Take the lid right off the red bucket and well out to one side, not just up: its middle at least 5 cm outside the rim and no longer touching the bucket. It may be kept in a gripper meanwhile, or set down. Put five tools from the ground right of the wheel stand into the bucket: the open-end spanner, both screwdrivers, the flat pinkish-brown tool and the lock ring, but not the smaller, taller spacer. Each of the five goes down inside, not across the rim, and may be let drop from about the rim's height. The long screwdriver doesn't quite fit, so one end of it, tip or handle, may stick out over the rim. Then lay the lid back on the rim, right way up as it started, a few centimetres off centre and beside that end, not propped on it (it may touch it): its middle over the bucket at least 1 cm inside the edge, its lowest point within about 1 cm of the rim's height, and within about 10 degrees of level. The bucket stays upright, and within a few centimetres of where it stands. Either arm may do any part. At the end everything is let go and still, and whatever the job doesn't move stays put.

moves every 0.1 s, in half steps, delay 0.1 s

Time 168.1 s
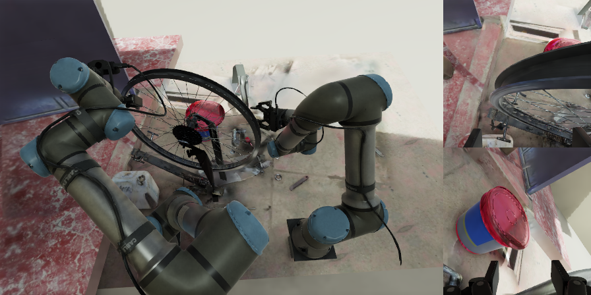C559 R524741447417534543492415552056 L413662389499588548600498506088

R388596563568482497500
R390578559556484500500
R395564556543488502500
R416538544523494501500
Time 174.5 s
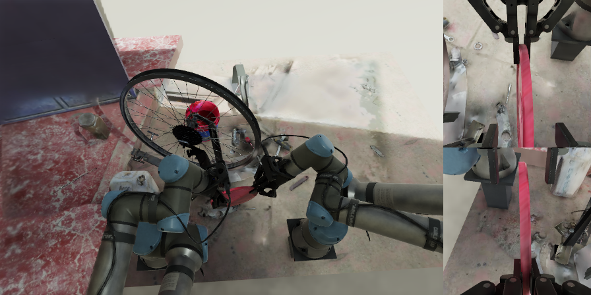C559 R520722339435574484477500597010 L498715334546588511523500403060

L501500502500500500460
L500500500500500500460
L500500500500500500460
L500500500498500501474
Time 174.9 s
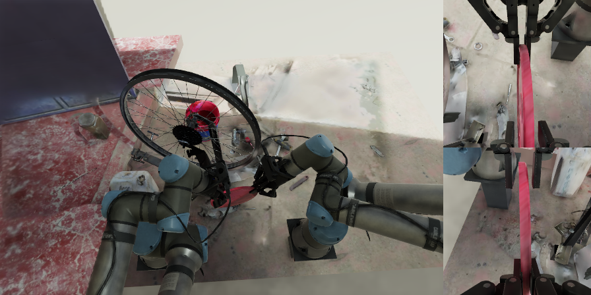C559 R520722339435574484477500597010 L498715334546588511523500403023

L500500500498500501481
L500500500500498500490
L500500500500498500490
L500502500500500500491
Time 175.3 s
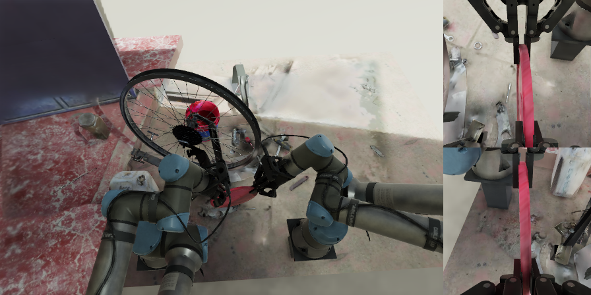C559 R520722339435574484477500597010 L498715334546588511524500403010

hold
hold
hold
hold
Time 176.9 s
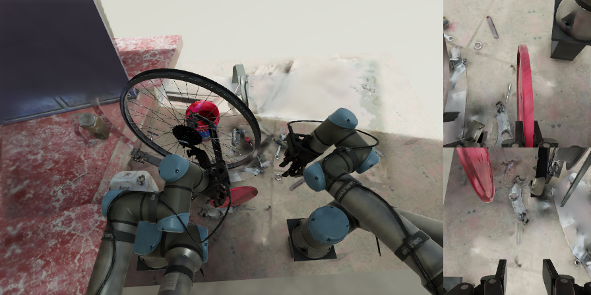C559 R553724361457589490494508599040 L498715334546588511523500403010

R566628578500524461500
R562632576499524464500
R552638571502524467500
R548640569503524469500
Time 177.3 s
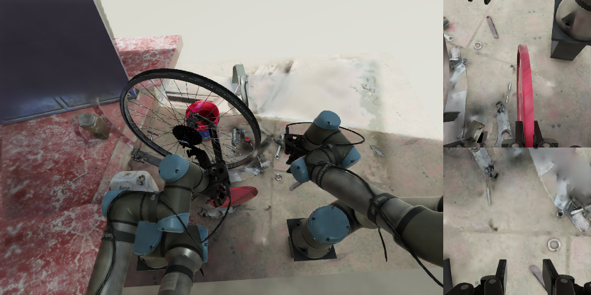C559 R565747376478597495511508599040 L498715334546588511523500403010

R538640562504520471500
R529638556503518473500
R513634544502514479500
R506634537501512484500
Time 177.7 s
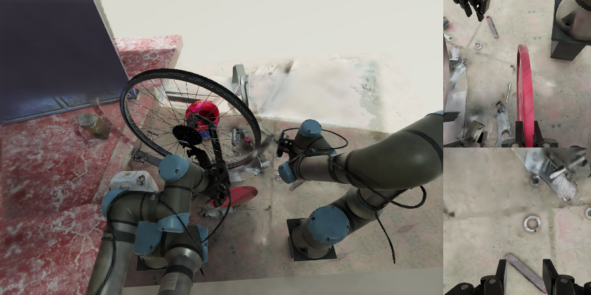C559 R571773388495600499524502597040 L498715334546588511523500403010

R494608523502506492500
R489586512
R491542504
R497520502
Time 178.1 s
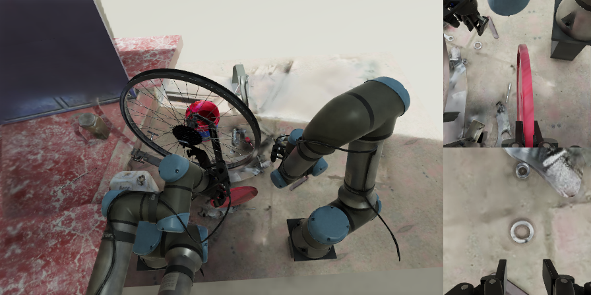C559 R571791392500600500528500596040 L498715334546588511523500403010

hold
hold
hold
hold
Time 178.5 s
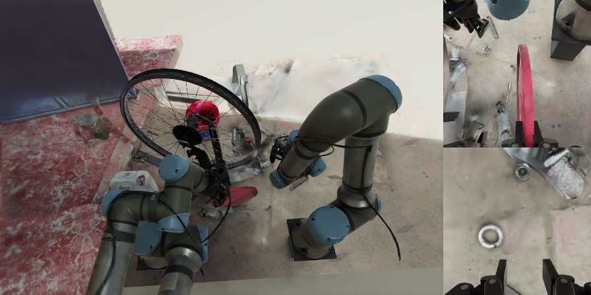C559 R570793392500600500528500596040 L498715334546588511523500403010

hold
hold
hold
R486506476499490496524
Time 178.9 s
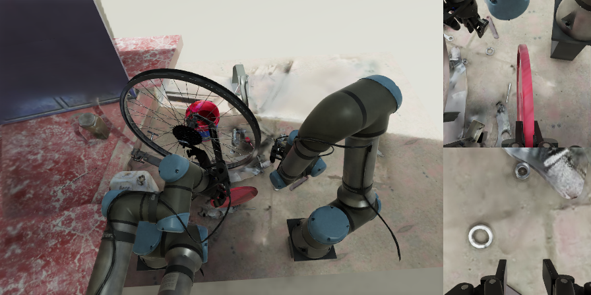C559 R570793392500600500528500596040 L498715334546588511523500403010

R470512453499482491524
R457526430498474487524
R456538429498474487511
R472552449498482489500
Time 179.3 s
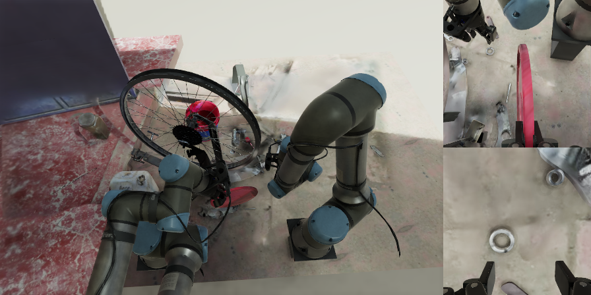C559 R565796383506600500517500599064 L498715334546588511523500403010

R487560475498492497500
R499554496
R499544498
R500522500
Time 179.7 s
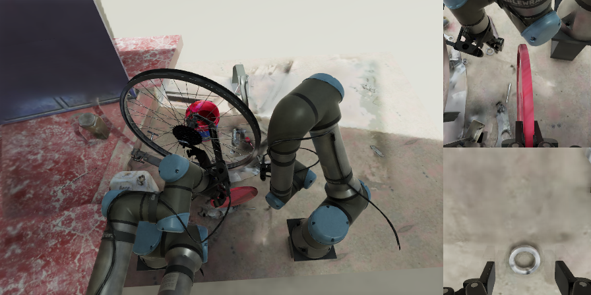C559 R562806379508600499511500599064 L498715334546588511523500403010

R502510499
hold
hold
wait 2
R497500499500500500460
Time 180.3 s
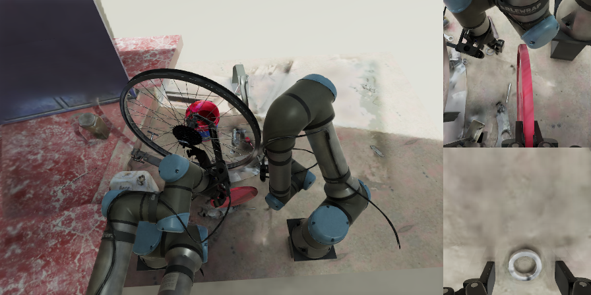C559 R563808379508600499511500599064 L498715334546588511523500403010

R497500499500500500460
R497500499500500500460
R500500500500500500460
R500500500500500500466
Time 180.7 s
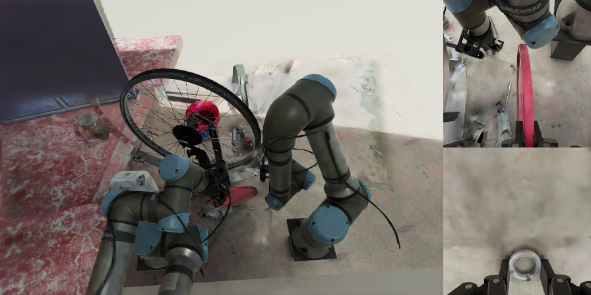C559 R562808379508600499512500599034 L498715334546588511523500403010

R500500500500500500466
R500472500500500500466
R498444501
R498428501
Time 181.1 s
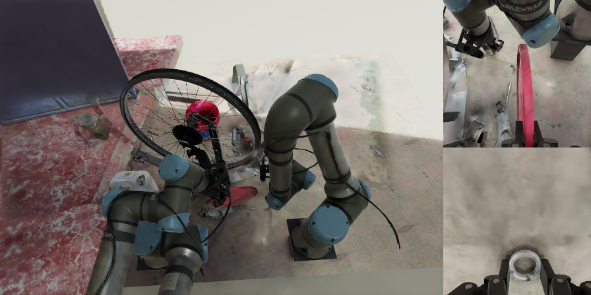C559 R563805378509600499512500599034 L498715334546588511523500403010

R497434499
R497460499
R498482501
hold
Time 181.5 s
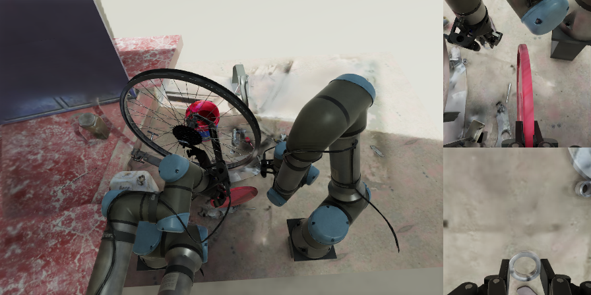C559 R562795378508600499512500599034 L498715334546588511523500403010

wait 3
R490468510502500506490
R481436518502498511490
R453402547506498533490
R431394569509500548490
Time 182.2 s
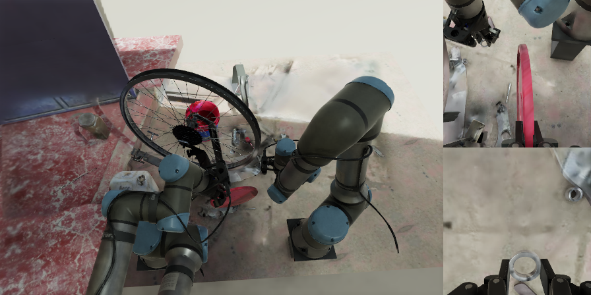C559 R560788381503600500511500599034 L498715334546588511523500403010

R411400593512500563490
R405410598511500565490
R397424605512498570490
R395430604512500570490
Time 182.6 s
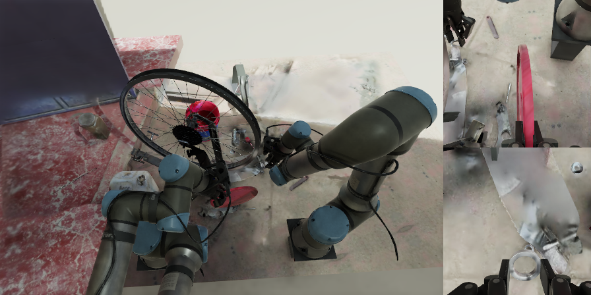C559 R544770397466594506511498599034 L498715334546588511523500403010

R391440607513500571490
R391444607513500571490
R390450608512500570490
R389452606511500568490
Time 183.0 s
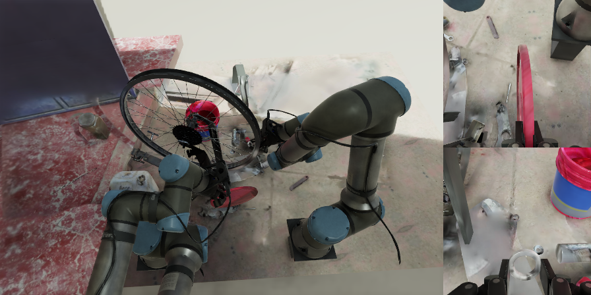C559 R524759417428568513513495599034 L498715334546588511523500403010

R386456606512500567490
R386460603511500565490
R389468596510500561490
R390474591509500555490
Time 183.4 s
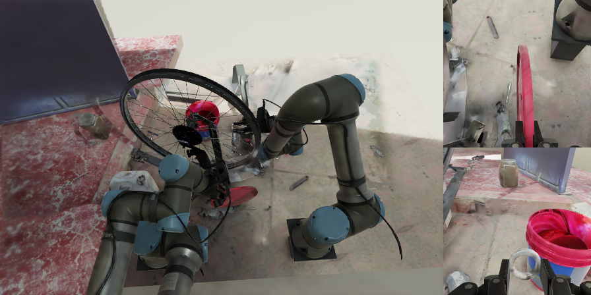C559 R503751436407531517516493599034 L498715334546588511523500403010

R390482583509500548490
R389486582508500543490
R386504574503500532490
R387520568500500522490
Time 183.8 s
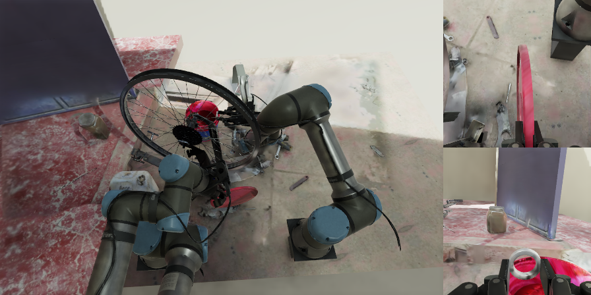C559 R483747452402501518518492598034 L498715334546588511523500403010

R422550539489496495490
R461568517484494477490
R493568497481492469490
R499550498487494475490
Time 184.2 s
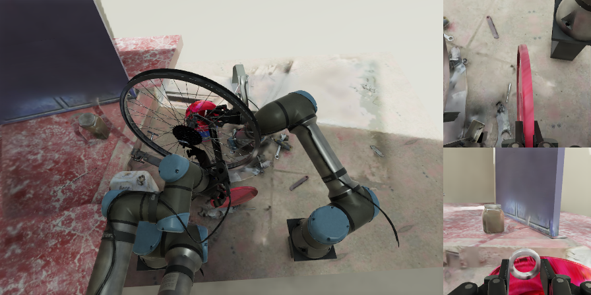C559 R470757459401505516516498599034 L498715334546588511523500403010

R502524496493496486490
R502508499498498494490
hold
hold
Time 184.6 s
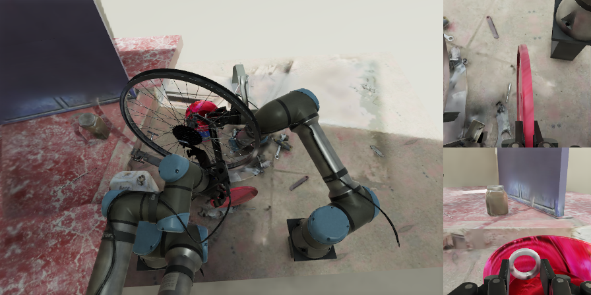C559 R471761458402514513513501599034 L498715334546588511523500403010

hold
hold
R500498500500500500528
R502498499500500500528
R538494491499500498528
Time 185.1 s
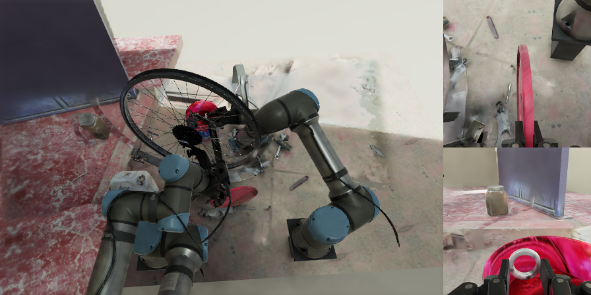C559 R471761459402514513513501599037 L498715334546588511523500403010

R572492484501500497521
R611490467505500489508
R622494455507498483500
R631498443510496476500
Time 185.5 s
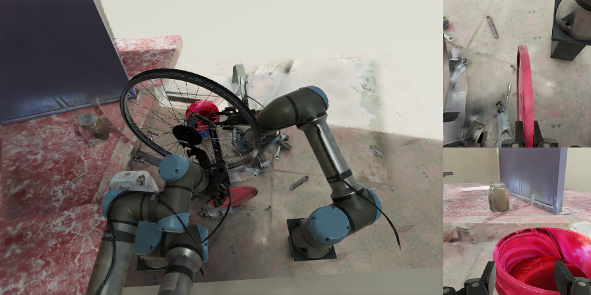C559 R481761456402517513513501599062 L498715334546588511523500403010

R628500443509494474500
R632504438510492469500
R640506435512490465500
R645510432513488462500
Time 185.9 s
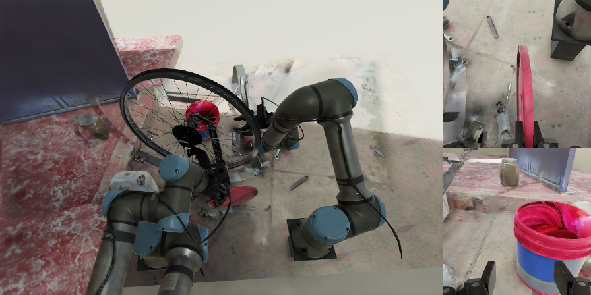C559 R509761444407535510508492599062 L498715334546588511523500403010

R645512432512488460500
R645516432510484459500
R646518430511482456500
R646520430509478457500
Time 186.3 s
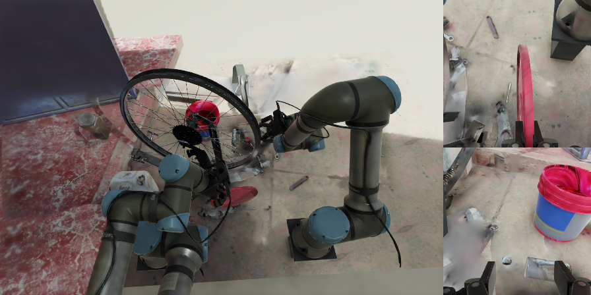C559 R535764431418557506496484599062 L498715334546588511523500403010

R645522429509478457500
R644526427508476458500
R643528426508474458500
R642534424503472459500
